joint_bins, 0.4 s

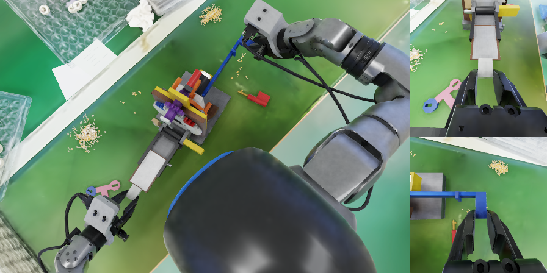R joints 2 -69 -6 -11 64 46 8, 256 -293 113, 57 13 -81, 23 -97 1, 16. L joints -47 80 -91 7 -53 -30 -32, 204 131 64, 16 -81 -56, -97 -24 6, 22. Camera 91 14 765, 14 -13 -98, -69 -72 0

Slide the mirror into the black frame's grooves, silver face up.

128 128 128 128 128 128 128 0 124 126 128 120 130 138 135 0
